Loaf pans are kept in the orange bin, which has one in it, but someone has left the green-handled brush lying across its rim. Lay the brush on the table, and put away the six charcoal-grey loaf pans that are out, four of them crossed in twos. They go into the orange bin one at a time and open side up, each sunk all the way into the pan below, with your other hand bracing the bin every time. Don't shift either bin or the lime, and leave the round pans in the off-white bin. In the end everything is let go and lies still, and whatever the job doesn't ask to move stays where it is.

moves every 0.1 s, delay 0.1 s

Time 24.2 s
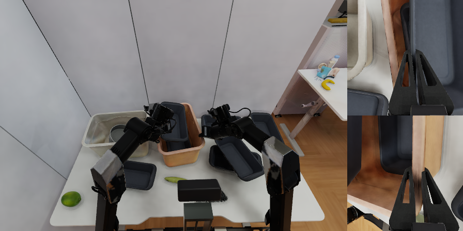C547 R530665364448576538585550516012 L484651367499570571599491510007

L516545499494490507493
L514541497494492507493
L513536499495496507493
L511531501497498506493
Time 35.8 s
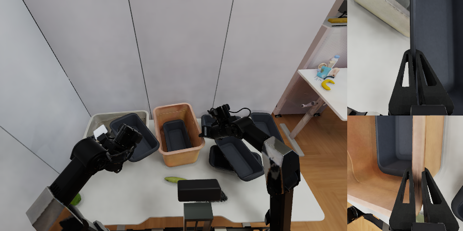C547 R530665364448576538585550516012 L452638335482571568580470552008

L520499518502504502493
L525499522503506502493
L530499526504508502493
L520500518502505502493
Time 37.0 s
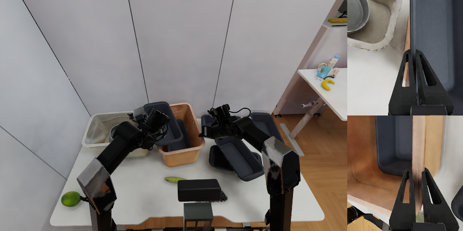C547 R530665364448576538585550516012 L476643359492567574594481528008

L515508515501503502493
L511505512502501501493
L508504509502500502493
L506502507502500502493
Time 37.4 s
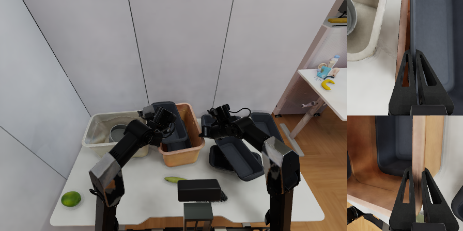C547 R530665364448576538585550516012 L479647363492567573595484526008

L505500506
L505499505502500500493
L505498505
L505498505502501500493
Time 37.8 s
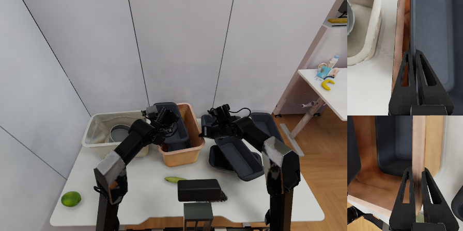C547 R530665364448576538585550516012 L481649365492568573596485525008

L504498504
L502496502
L501495501
L500494501
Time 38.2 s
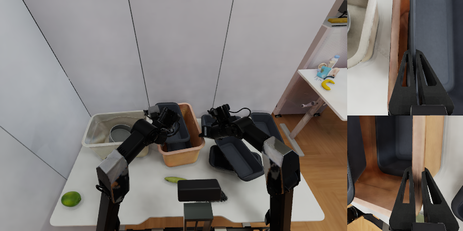C547 R530665364448576538585550516012 L482650366492568573596486523008

L500494500
L500493500
L500493500
L499495500
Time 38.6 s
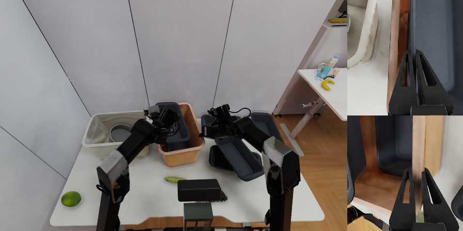C547 R530665364448576538585550516012 L482649366492567574596486523008

L499497499
L500497499
L500497499
hold
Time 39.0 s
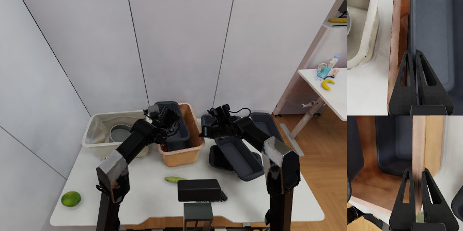C547 R530665364448576538585550516012 L482648366492566574596485523008

hold
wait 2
L506513504498500502493
L512524507496501504493
L514536508493502506493
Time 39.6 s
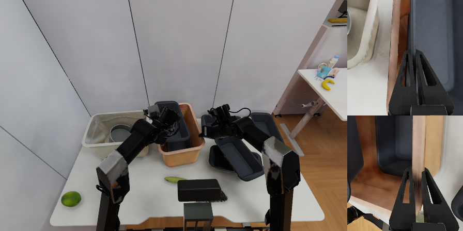C547 R530665364448576538585550516012 L484652367491568573596487523008

L514544508491502508493
L511542507492502508493
L511537505494501507493
L511530503495500506493
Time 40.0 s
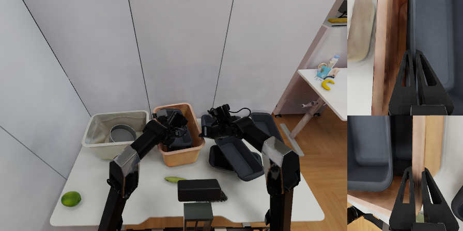C547 R530665364448576538585550516012 L487664369487572568597497522008

L510525502496500505493
L509522502497500504493
L507518502498500504493
L504512501499500503493
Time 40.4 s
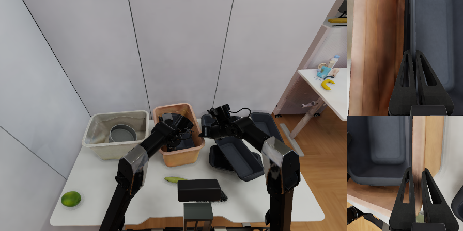C547 R530665364448576538585550516012 L490670370483574565597502523008

L502510501498500501493
L500510501497500501493
L500511501496500501493
L499512500496499501493
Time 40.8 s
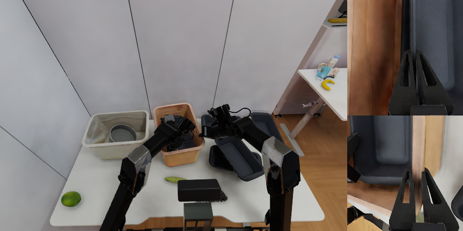C547 R530665364448576538585550516012 L491673370483575563597504522008

L499512501497499501493
L499510501
L499507501498500501515
L499504501498500500515
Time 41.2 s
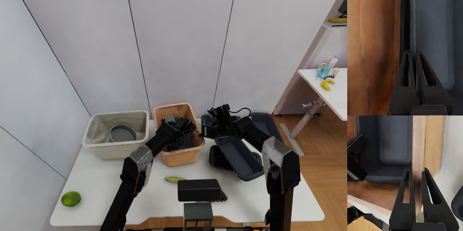C547 R530665364448576538585550516012 L492675370482576562597504523010

L499504500499500501511
L498505500
L498505499
L499504500
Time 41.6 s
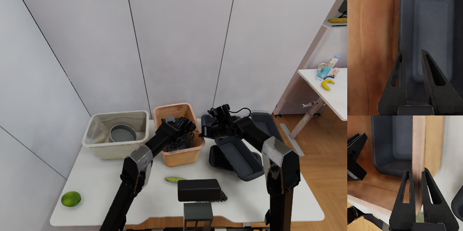C547 R530665364448576538585550516012 L492675370482576562597504523021

L499502500
L499502500
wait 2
R500500500500500500531 L505488493501501494500
R500500500499500500531 L510476486502503489500
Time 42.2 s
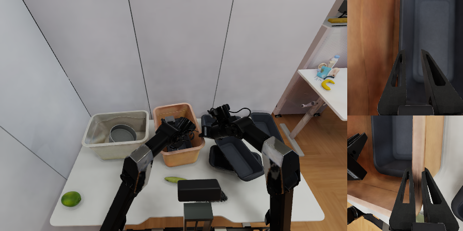C547 R530665365448577538585550516019 L492676370483577561597503523021

R499499500500500501522 L507475488502503491500
R508482496503500501500 L497463485501503488500
R517469492505500501500 L488455482498503483500
R527473488507500500500 L479454484498502482516
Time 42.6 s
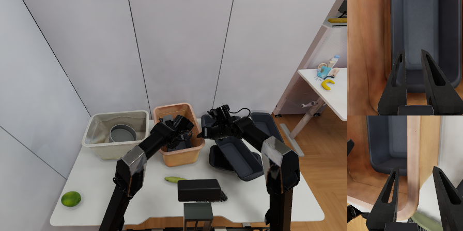C547 R533663363449577538586548516041 L493666364500580560598487518021

R533484486508500500500 L473458489499500484516
R534494484506500500500 L473465490498500486508
R534501485505501499500 L475477487499501487514
R534507486506501499500 L474488485499500488514
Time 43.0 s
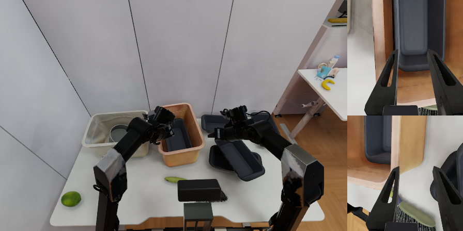C547 R545660358450574545587545522041 L485656360517581557593468517042

R535510486506501499500 L472492481499501488507
R524507490503501500500 L479488486501500492500
R523505491503501500500 L486492484502499493500
R528506490505500500500 L494499482501501491500
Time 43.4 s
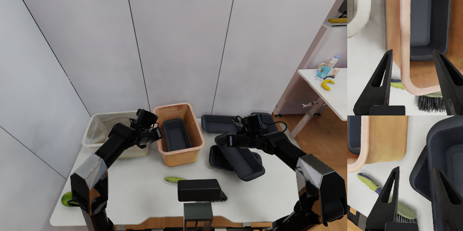C547 R557664354451572550587542525041 L479656354529578555588456517049

R536508487505501499500 L493505477499502491500
R525503491504501500500 L493499484501501494500
R524503492504501500500 L495495491502500497500
R529504490506500499500 L498494497
